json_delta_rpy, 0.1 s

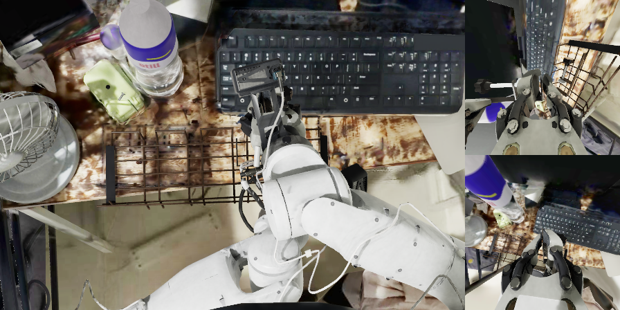R 499 -41 233, 77 18 -61, 22 -97 0, 3. L 438 -98 126, 82 -21 -53, -56 -9 -82, 3. Camera 188 15 1287, 20 -1 -98, -4 -100 0

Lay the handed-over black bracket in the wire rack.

{"right": {"grip": 0.12}, "left": {"grip": 0.00}}
